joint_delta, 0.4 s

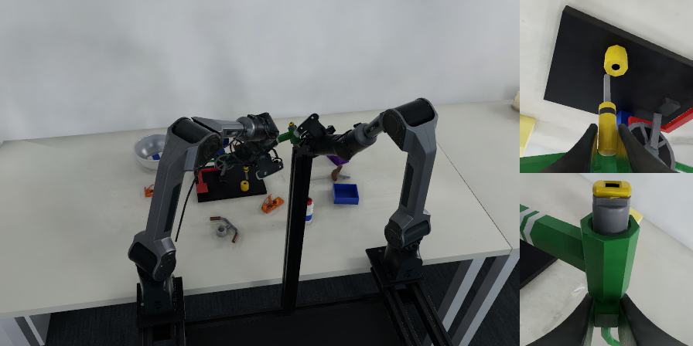R joints 20 98 -39 -15 -23 -5, 399 -131 129, 76 36 -53, 55 -80 25, 16. L joints -51 114 -82 35 54 88, 354 39 114, 47 16 -87, -39 92 -5, 12. Camera -688 184 1000, 74 -13 -66, -16 -99 2

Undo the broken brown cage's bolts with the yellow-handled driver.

R500500500500500500484 L494508498505515510488
